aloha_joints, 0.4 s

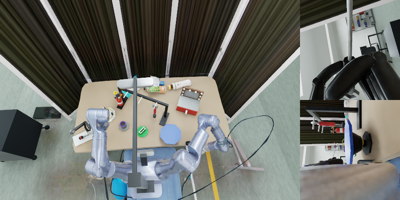R joints 58 -68 -68 -94 -103 67 164, 181 -315 89, 60 78 -16, -9 -13 -99, 28, tips -10 94 128, -24 111 150, -27 73 96, -43 81 86, -57 79 69. L joints -110 -70 45 -112 -69 22 -137, 358 440 181, 45 89 12, -21 24 -95, 20, tips 18 88 119, 43 104 141, 37 72 85, 53 78 76, 67 77 62. Camera -114 -38 1331, 48 -2 -88, -6 -100 -1
[-1.917, -1.217, 0.785, -1.948, -1.207, 0.379, -2.389, 0.20, 0.018, 0.088, 0.119, 0.043, 0.104, 0.141, 0.037, 0.072, 0.085, 0.053, 0.078, 0.076, 0.067, 0.077, 0.062, 1.006, -1.191, -1.180, -1.633, -1.794, 1.173, 2.864, 0.27, -0.010, 0.094, 0.128, -0.024, 0.111, 0.150, -0.027, 0.073, 0.096, -0.043, 0.081, 0.086, -0.057, 0.079, 0.069]

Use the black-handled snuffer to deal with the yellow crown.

[-2.036, -1.146, 0.889, -1.997, -1.373, 0.295, -2.211, 0.00, 0.018, 0.088, 0.119, 0.043, 0.103, 0.141, 0.037, 0.072, 0.085, 0.053, 0.078, 0.076, 0.067, 0.077, 0.062, 1.006, -1.191, -1.180, -1.633, -1.794, 1.173, 2.864, 0.31, -0.010, 0.094, 0.127, -0.024, 0.111, 0.150, -0.027, 0.073, 0.096, -0.043, 0.081, 0.086, -0.057, 0.079, 0.069]
